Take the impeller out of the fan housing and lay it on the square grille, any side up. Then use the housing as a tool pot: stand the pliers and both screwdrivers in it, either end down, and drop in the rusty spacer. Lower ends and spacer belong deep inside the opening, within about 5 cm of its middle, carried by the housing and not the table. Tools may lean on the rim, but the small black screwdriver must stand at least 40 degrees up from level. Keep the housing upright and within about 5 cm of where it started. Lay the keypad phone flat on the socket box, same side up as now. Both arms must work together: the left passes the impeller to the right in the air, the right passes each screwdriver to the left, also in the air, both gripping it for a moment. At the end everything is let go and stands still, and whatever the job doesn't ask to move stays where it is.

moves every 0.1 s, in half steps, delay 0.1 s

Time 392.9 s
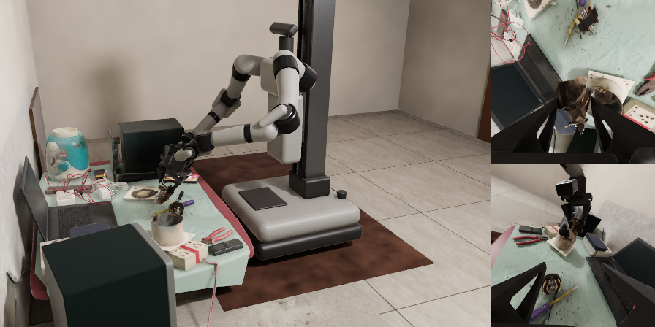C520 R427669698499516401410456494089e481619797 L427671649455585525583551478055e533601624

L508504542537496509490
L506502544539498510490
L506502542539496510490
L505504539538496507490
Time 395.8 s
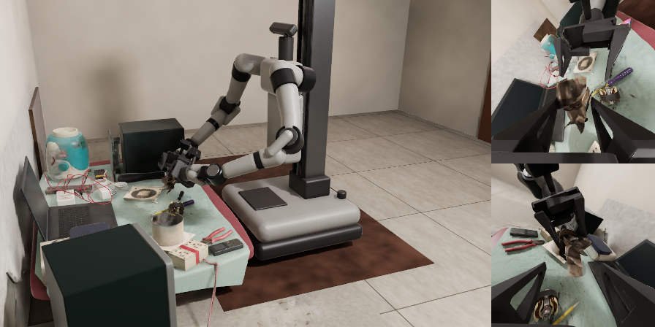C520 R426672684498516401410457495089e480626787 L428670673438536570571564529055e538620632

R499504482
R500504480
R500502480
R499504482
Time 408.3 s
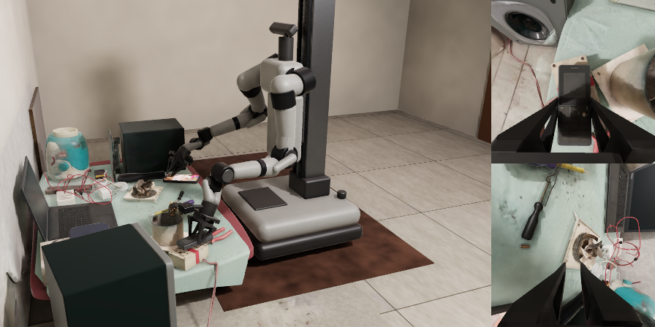C520 R410700749451571450429434476023e514636803 L453703604461586468437500578050e535647669

R528506496504502465500 L488484486e481496509
R528500494505500463500 L500494496e488500514
R526500495506502466500 L497496503
R525496493506502466500 L497498503
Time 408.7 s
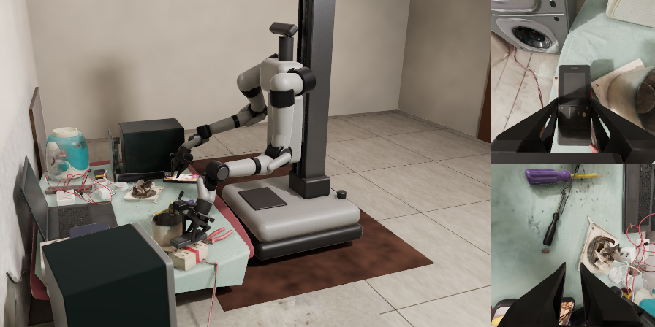C520 R417703750470583453413456477023e513635803 L451700602460585466436501577050e531646669

R526494489504502465500
R525500491502502464500
R531506487503500462500
R529516488503500462500
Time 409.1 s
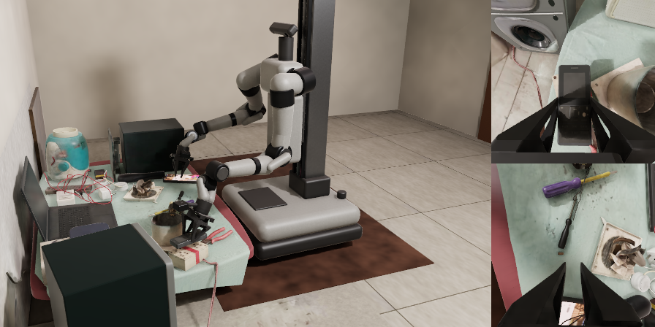C520 R423703748491589455405480478023e509635803 L451700602460585466436501577050e531646669

R523526497504502465500
R515520500503502477500
R508516497500500489500
R505518493
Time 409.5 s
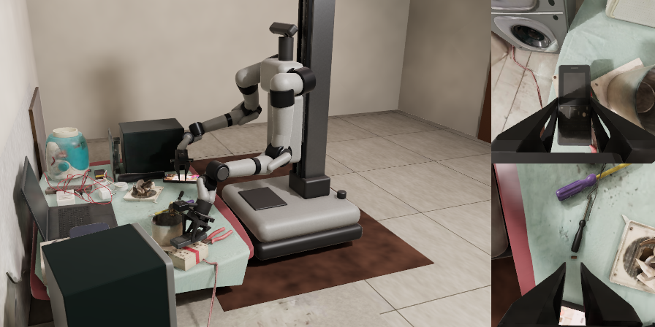C520 R425708748505591458402495479023e505634802 L451700602460585466436500577050e530646669

R506522496500500494500 Le494500510
R504516495 Le494500510
R500510496
R501512498501498498500
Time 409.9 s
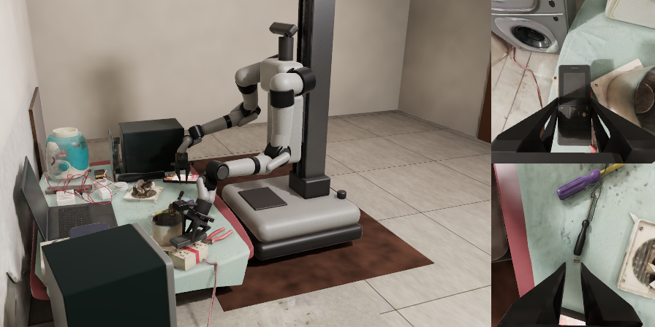C520 R427711748508590457402499479023e503635800 L451700602460585466436500577050e530646670

R503516497
R501514498501500498500
R499506497
hold
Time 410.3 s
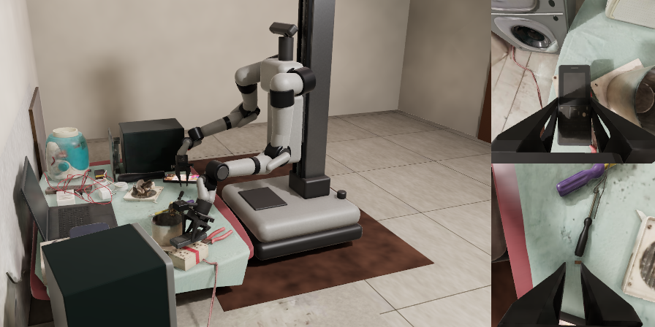C520 R427714748510590457402501479023e503635800 L451700602460585466436500577050e530646670

hold
hold
hold
hold
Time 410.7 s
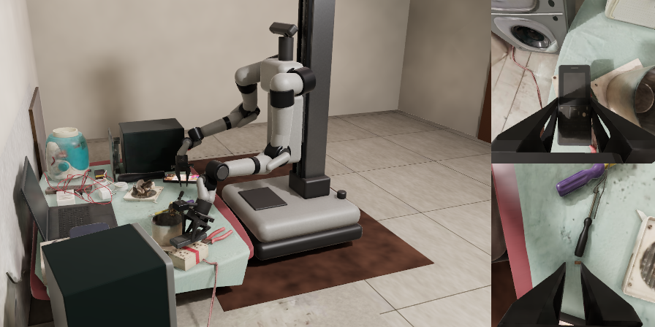C520 R427714748509590458402500479023e502635799 L451700602460585466436500577050e530646670

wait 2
R489514495 L496520498
R479528493 L494542498
R483526495 L496548498
R491516496 L499534497
R498512499 L498514495497500501518
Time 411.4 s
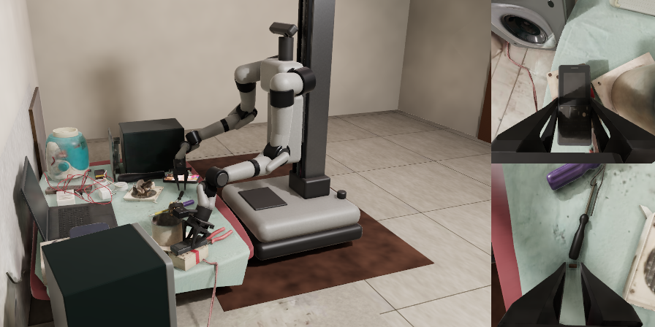C520 R424718747509590458402500479023e499636796 L451708602460586467436500577050e529646670

R502512501 L496502494497500501518
R500506500 L499502497500500500517
hold
R498500499500498500476 L500472500498502499500
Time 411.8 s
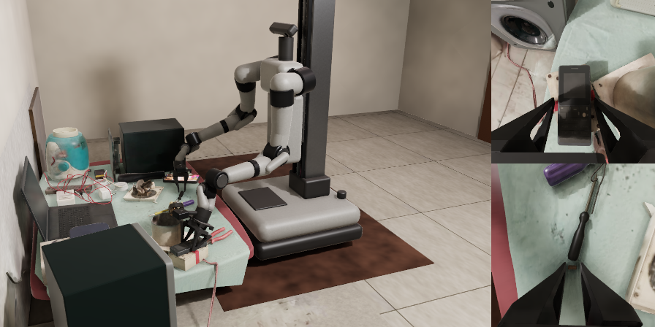C520 R425720747509590458402500479023e499636795 L450708602460585466436500577066e529646670

R500502500500500500476 L501444503499504497500
R502502501500500500488 L500444500
R502500501498500499488 L501462507493518495507
R502500501500500500488 L509478519488532488507
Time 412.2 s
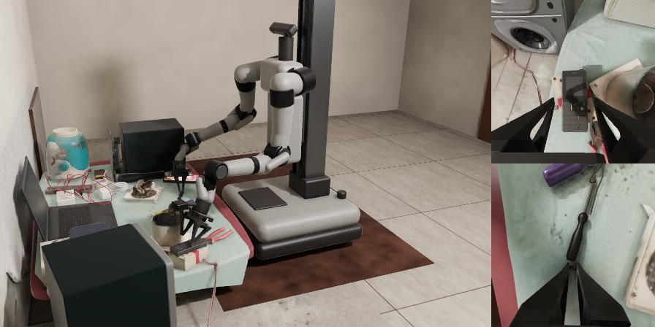C520 R424720747509590458402500479012e498636795 L450698602459585467440502580069e532646668

L519492521485538483505
L526504515485534483500
R496474509 L524506514485534483500
R495448517 L518504518485536483500
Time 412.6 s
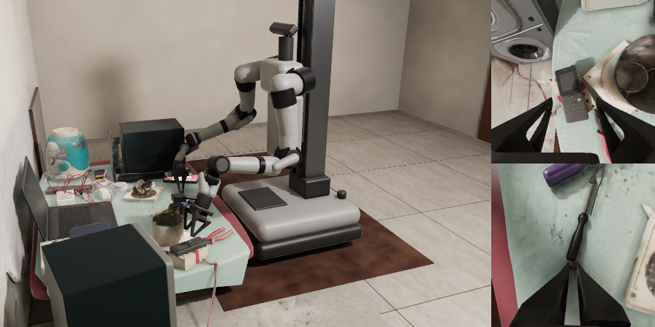C520 R424719746509590457402500479012e499636796 L452696607459586469463515592072e541646660

R495430507508498501490 L518502514486532486500
R496428498514500502490 L516502509488526488500
R499426480514498503490 L513502510489524489500
R504460491510498502490 L508502508494514493500
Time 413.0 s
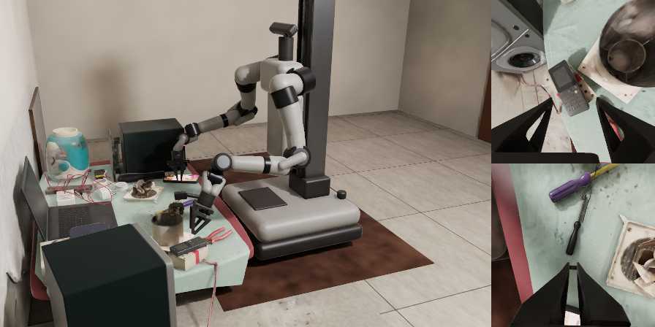C520 R423704745507592462402499479012e500634800 L455698610461587471484525596072e547643653

R504468484508500501490 L505498504492514494500
R505458467506504500490 L505498509490520494500
R505440446 L507500514490526492500
R502460464501500503490e481486505 L505496504493516495500
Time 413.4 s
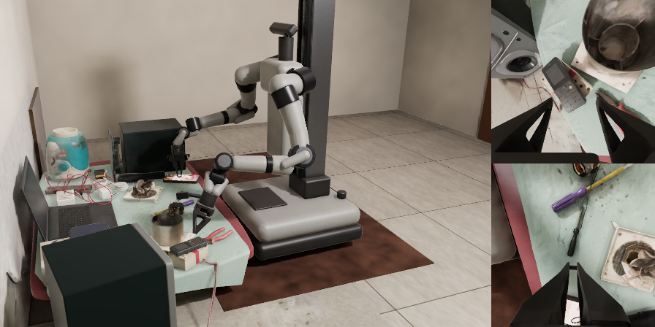C520 R424697740506594466402500482012e499632801 L457698613462588472497530595072e551640648

R500476459497504501490e482492497 L504496502493516495500
R504482443493506501490 L501496509492520494500
R507476421488504502490 L505498513490524492500
R501480440490502502490 L502496505492516494500
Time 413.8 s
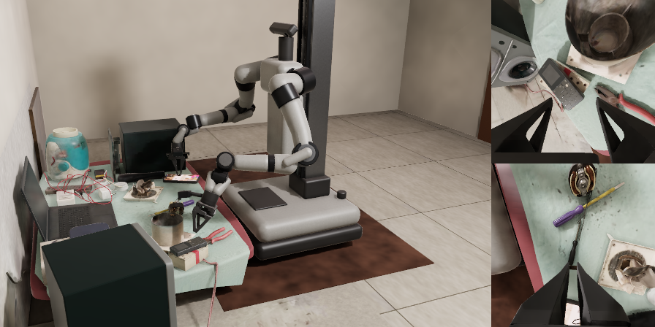C520 R425693730506593463401500485012e497633799 L458698615463588472510534594072e553637643

R499486445490506502490 L503496503492516494500
R501490435487508501490 L503496508492520494500
R507490414482506501490 L505498513490524492500
R502490442488506502490 L503496503493516495500
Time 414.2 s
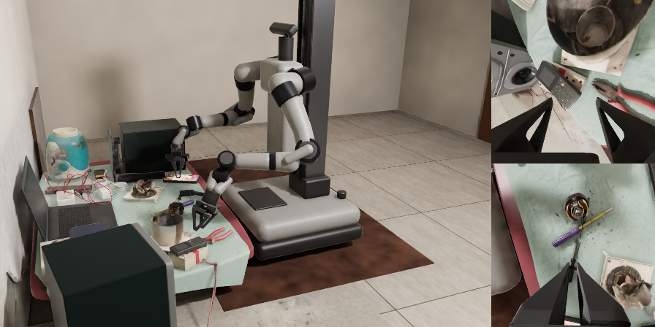C520 R426692718503589455401498489012e497636793 L459698617464589472523538590072e554633639

R500492448488506502490 L502494505493518495500
R500492437487508501490 L505496509492522492500
R506492418483508499490 L505498513490524492500
R503494445489506500490 L502498505493516495500
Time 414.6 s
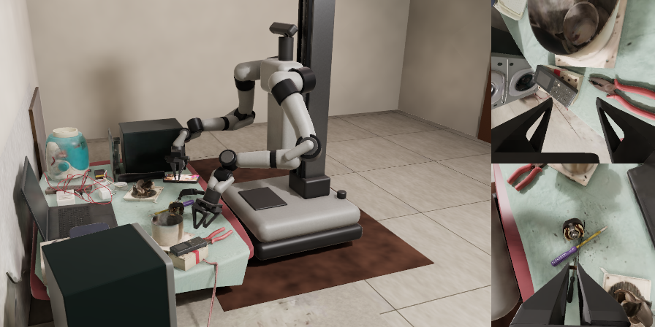C520 R426690708501586449400497493012e497639788 L460698618464589473535540585072e555629635

R502494449491506501490 L502496505493516495500
R502494438488508502490 L502496510492520494500
R507494421483508499490 L505498513490524492500
R503494445487506499490e497508471 L502496505493516495500
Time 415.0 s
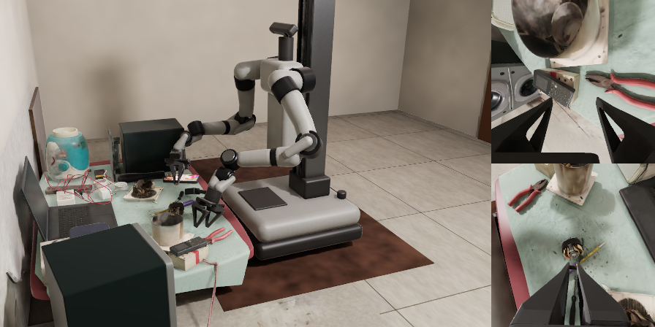C520 R427689694498580440400496499012e498643780 L461698621465590473549542576072e554624631

R502496449489506500490e496506472 L503496503493516495500
R503492436487506499490 L505498509492522492500
R509494421484508498490 L507500514491524490500
R509492441487506499490 L503498503493516495500
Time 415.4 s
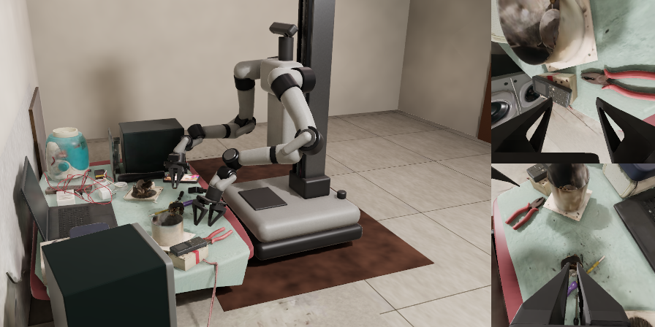C520 R428689682495576435400496504012e498645773 L462698624466590474561543567072e553619629

R506494444489506500490 L501496503493516495500
R507496436487506499490 L508500506490520492500
R512494418484506498490 L509500510490524492500
R507490442487504499490 L506500500493514495500
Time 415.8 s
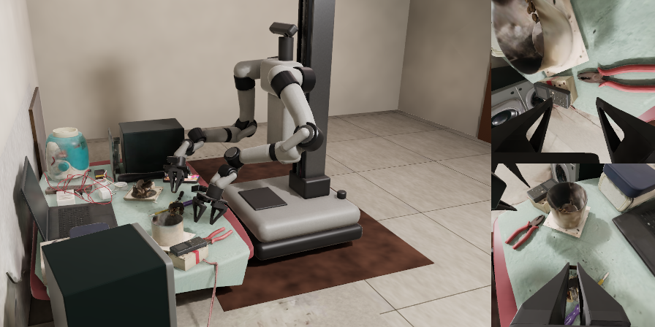C520 R428687670491570429400497509012e499647764 L462697627466590474571543556072e552616627

R508494445487506499490 L507500499492514492500
R507496436487508501490 L508502506490520492500
R516498420484508498490 L509502510491524490500
R511494442487504499490 L506500500494514493500
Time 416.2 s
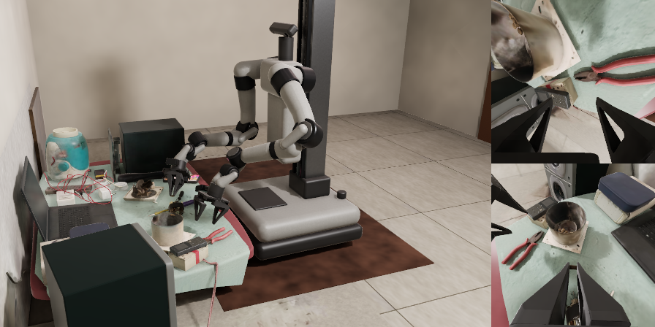C520 R429687658488563424401498514012e501647756 L464698629467591474579542545072e551612625

R505494446489504500490 L505500498492514494500
R506496433487506501490 L507502505490520492500
R512496418484506498490 L513504512491524490500
R508490443487504499490 L506500500494516493500
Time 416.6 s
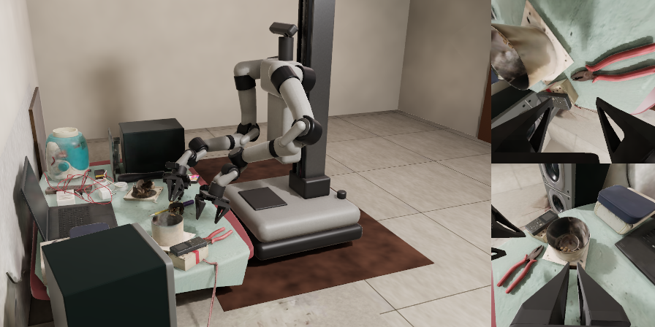C520 R430686647484557419402499518012e502647747 L465698631468591473586540532072e550609624

R502504447492504499490 L508500501490520492500
R498516436494504500490 L511502509488528488500
R500514452e481484466 L511504511493522491500
R488506461e475482470 L507500503490522492500
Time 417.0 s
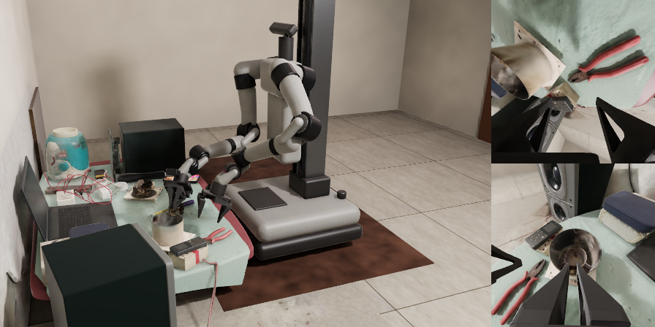C520 R432691636485555418402502520012e501645739 L466698634469591474592536517072e549606623

R480508453 L511500505486530488500
R495516465 L515502517485536485500
R498498484 L514502514485534485500
R492494499 L511500511485534485500
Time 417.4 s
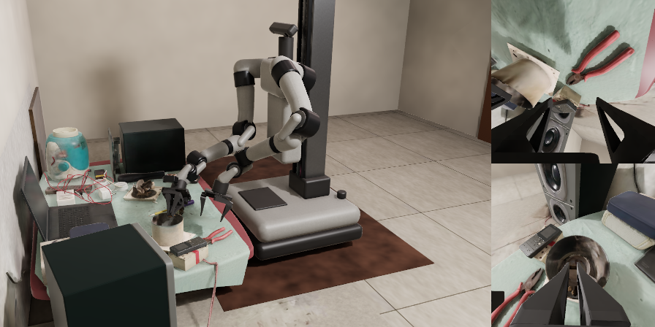C520 R431692630485554417402502519012e497642734 L469698637471591471596528493072e548602623

R492498503 L512500514486536486500
R495496502 L510500517486536488500
L511502515486536488500
L511510515485536485500
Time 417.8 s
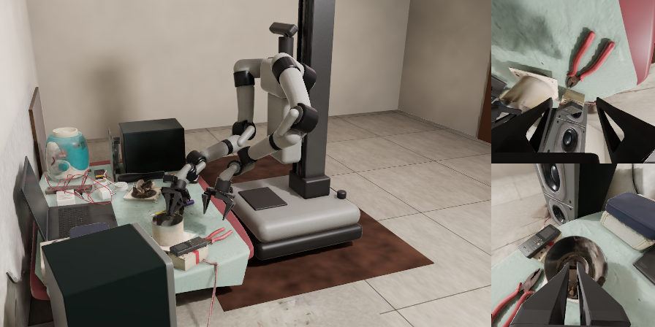C520 R430692630484554417402501520012e497642734 L471698641472591470593517466072e546599622

L511514515485536485500
L512530518486536486500
L511540515488532486500
L509534510491520490500
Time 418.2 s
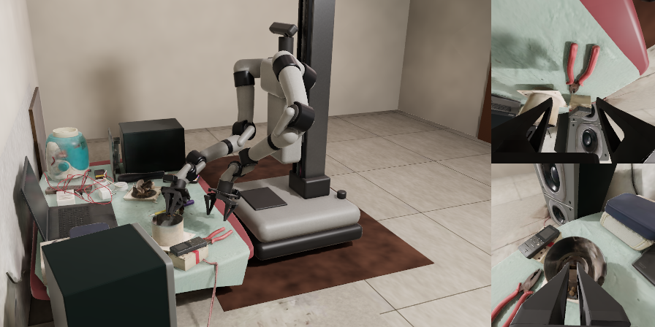C520 R430692630484554417402501520012e497642734 L473703644473591468583504444072e543599623

L504528506495510496500
L503528503499506497500
L506530500
L505526504
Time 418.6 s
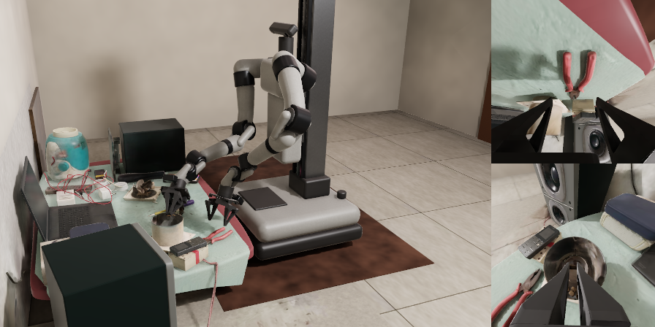C520 R430692630484554417402501520012e497642734 L473707644474590466580501440072e541601624

L501520503
L497518501500504500500
L500518500
L502518501
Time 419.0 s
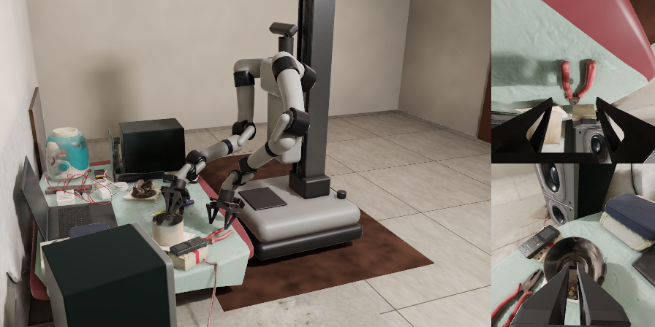C520 R430692630484554417402501520012e497642734 L474711645474591467579500439072e541604625

L502514501
L500508500
hold
hold
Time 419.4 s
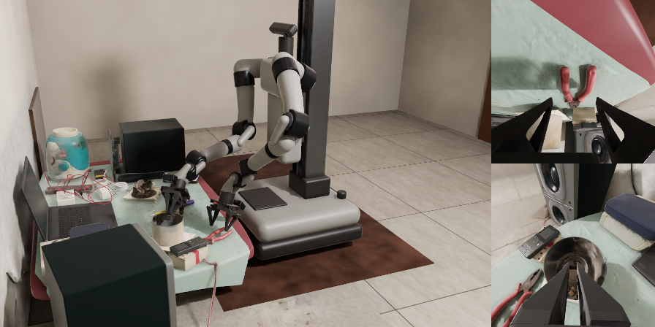C520 R430692630484554417402501520012e497642734 L474713645474591467579500439072e540605626

hold
hold
hold
hold
hold
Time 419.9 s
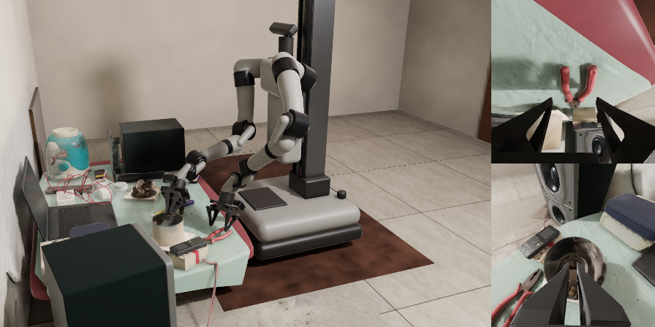C520 R430692630484554417402501520012e497642734 L474713645474591467579500439072e540606626

R500502500500500500514 L504516500498506499500
R500502500500500500514 L511532500498510499500
R500502500500500500512 L512534503501506498500
L508528506
R506492528 L498512504500500500460
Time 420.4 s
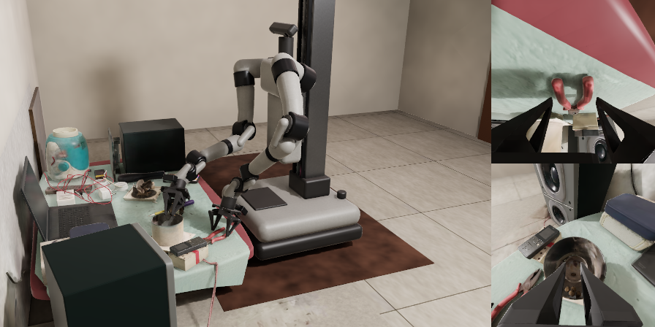C520 R430692630484554417402501520024e498642735 L475719645473591468576499435072e540608627

R511482557 L497504503500500500460
R512486550 L499500502500500500460
R521512554507496494514 L500500500500500500460
R520504560509496493514 L500500500500500500460
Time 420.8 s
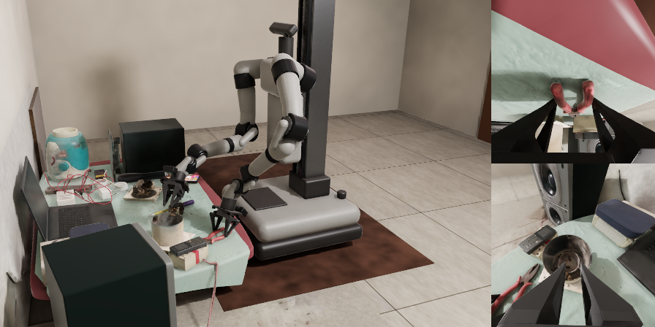C520 R430688640482554418402499521029e501645742 L475719645473591468576500435058e540608628

R509492573510496498509 L500500500500500500460
R509502573512496496500 L500476500
R508512575516494494500 L499454502
R507518577518494494500 L497438501
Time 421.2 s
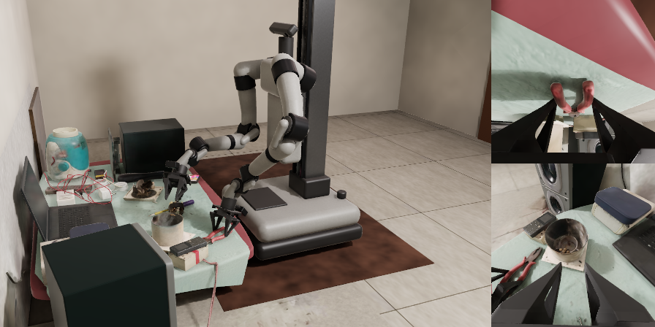C520 R430687654484562423402498519037e502647752 L476716646473591468575500434058e540606627

R502514574517496496500 L482430497503492497490
R499512575519496497500 L473426497509486495490
R496512578519496495500e481490557 L462422504510486496490
R496508550512498496500 L471446501505490498490
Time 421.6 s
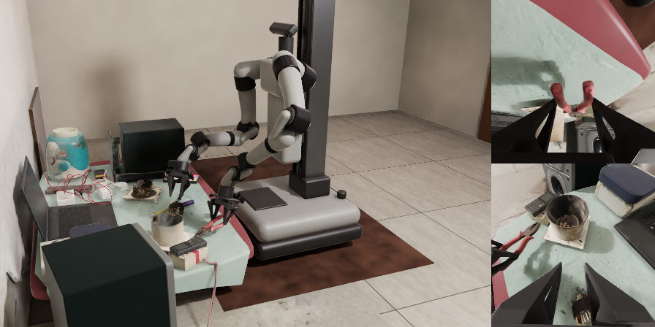C520 R431690669488571431401499516037e501647762 L472704647478593472580501440058e541600624

R493502549512498498500 L473452502507488494490
R498504558512496496500 L473446508513484490490
R493504573516496498500 L457430515516484492490
R495508554512498496500 L461444505507488499490
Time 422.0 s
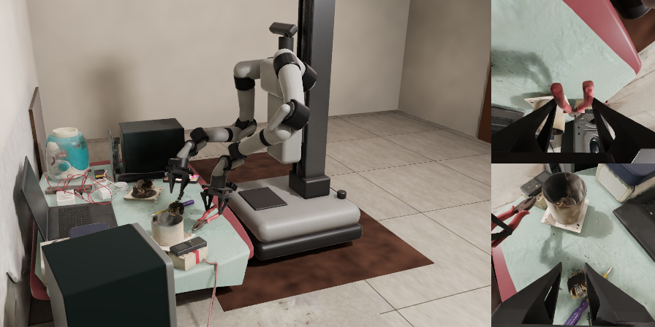C520 R429691680489577437401498514037e498646769 L466694649486596478585500448058e539596623

R498506551512498496500 L468454504508488497490
R495506563514498497500 L471454512515484491490
R491504579518496499500 L460444514518482492490
R492508581519496495500e478472554 L452444506516482498490
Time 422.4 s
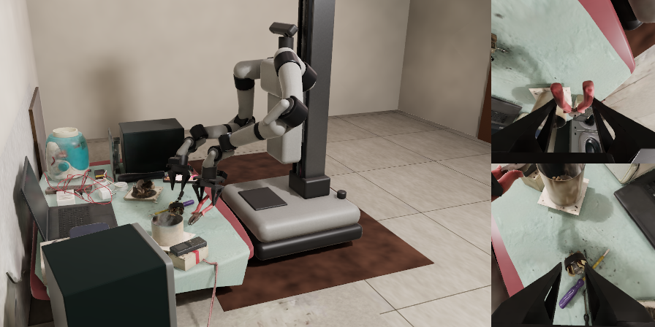C520 R429693691492583445401498513037e496643777 L460686650493599485591500458058e537593622

R494508578519496495500 L462458502517482496490
R491504579519496497500 L471470503519482495490
R494506578519496497500 L468472498519482495490
R495508578519498497500 L467474495519482497490
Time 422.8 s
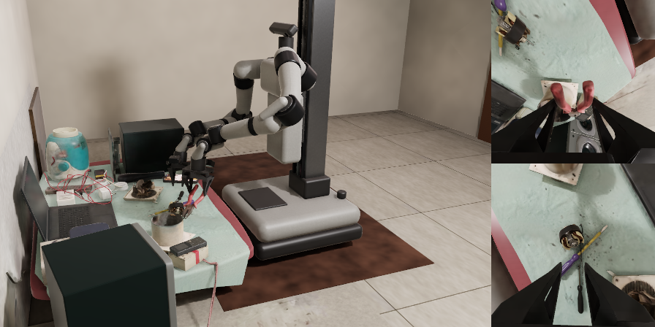C520 R427695707494590456400498510037e493638786 L453679650495600497595503470058e534593623

R494506578519498497500 L470478498519482495490
R494506578519496497500 L471480501519482495490
R494510578519496497500 L470480500519482497490
R491508579519498497500 L470478500520482498490
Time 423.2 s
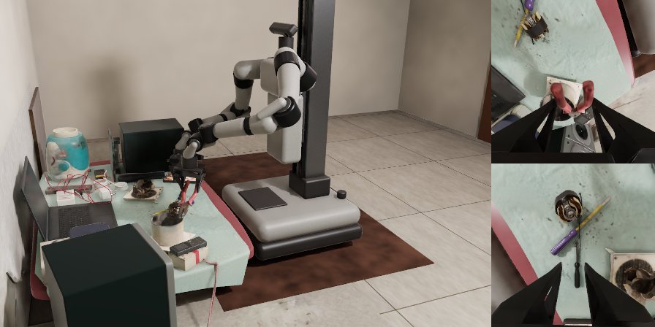C520 R426697720496594467400499508037e492633793 L447675649497600508598504481058e532594623

R494526567515498495500 L472480499520482498490
R496544557512498496500 L473480497520482498490
R499556554512498496500 L475482498520482498490
R500562537510498498500e497500497 L472478495524480499490
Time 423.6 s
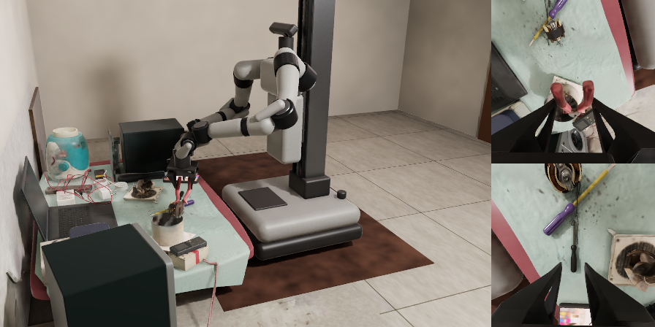C520 R425703732499597476400500506037e491630796 L441672648496597523600505497058e530596624

R500572522e500510485 L466476492528476501490
R507548505 L466476488530474502490
R505514493 L470478490529474503490
R501500492 L474480489529472503490
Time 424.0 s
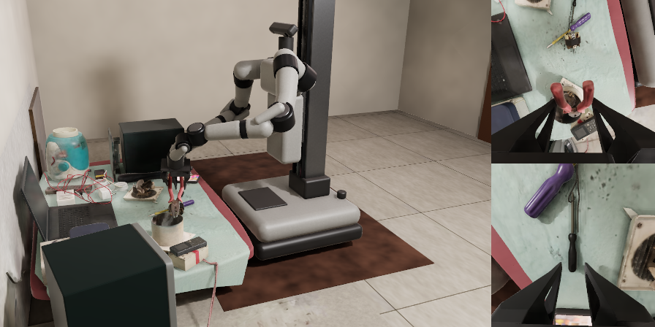C520 R425713738499598481400500506037e491631795 L435668645489591539599505516058e529599624

R500500494 L473480487531472504490
R500498494 L473480482529472508490
R500498494 L474480480528472510490
R500500496 L477484482529472508490
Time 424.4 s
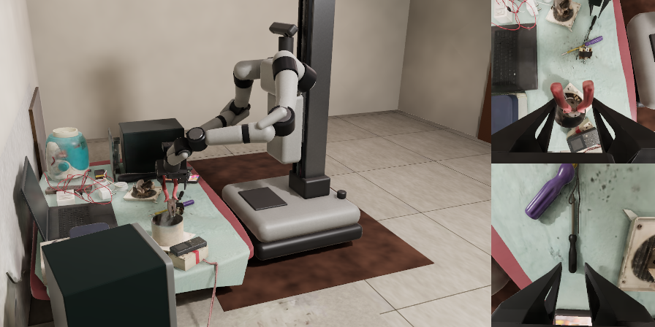C520 R425713737499598480400500506037e491631795 L430665642478582552594505533058e530602625

R502500496 L481486479527472507490
L488490486517482505490
L490490492514486504490
L488486488515484506490
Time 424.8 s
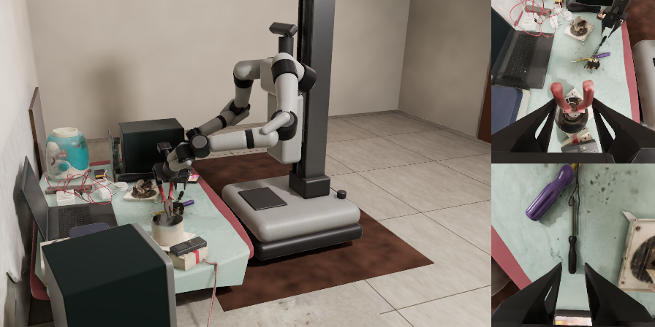C520 R425713737499598480400500506037e491631795 L427663638466572560588502548058e532606625

L485484483515484506490
L492490488513488505490
L491490490513488505490
L490488492513486505490
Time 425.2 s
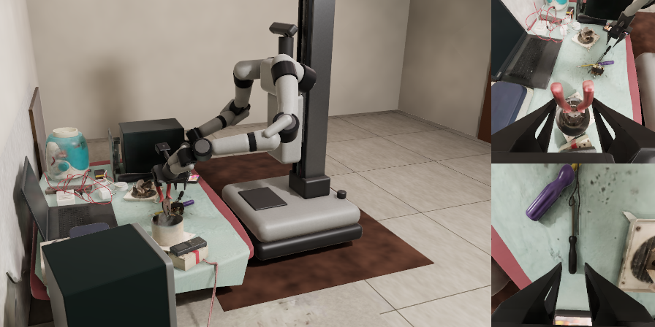C520 R425713737499598480400500506037e491631795 L426662636457565562583501556058e533608625

L489486489513486505490
L493490491507492503490
L497492497
L496490500
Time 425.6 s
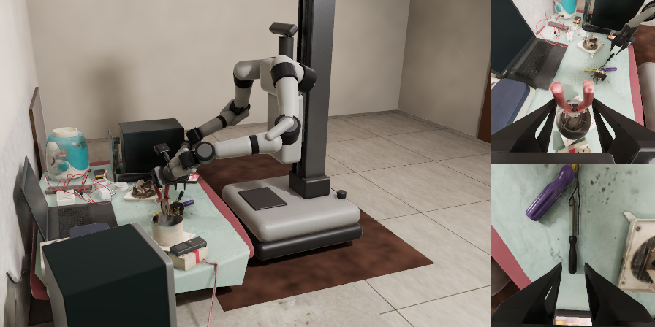C520 R425713737499598480400500506037e491631795 L425662634452562563579499561058e534610626

L496490500
L496490498
L496490500
L496490498
L497492497
L499494497
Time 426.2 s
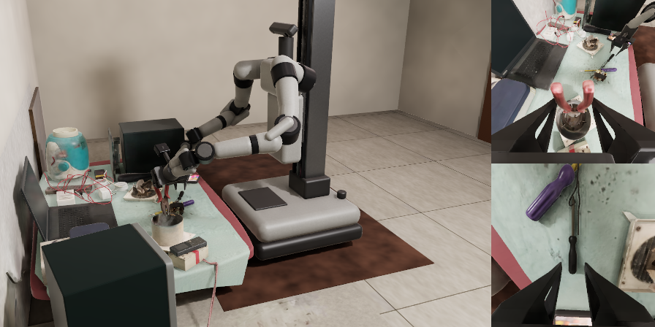C520 R425713737499598480400500506037e491631795 L424661634452561563579499561058e534610626

hold
hold
hold
R500520496 L497530503
R499538493 L494560504
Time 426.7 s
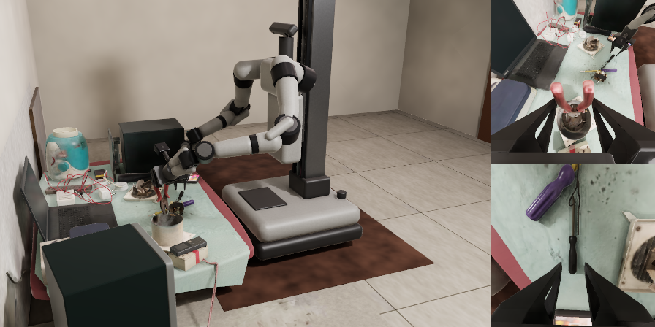C520 R424713736499598479400500506037e491632794 L424661634451560563579499562058e533610626

R500532494 L497552507
R499516497 L502554510
R494510500 L501566507
R496514500 L498570506
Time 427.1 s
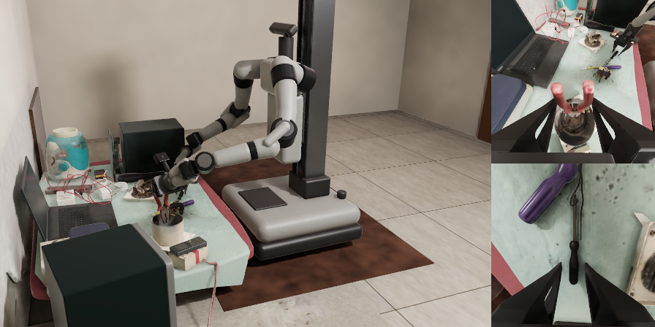C520 R425719735500598479400501506037e491633792 L423672633450561562578500562058e530615630

R496508500500502500463 L502572510
R494500500499502502463 L504570512
R496498500499502502476 L504556512
R497500501500500500485 L500536511
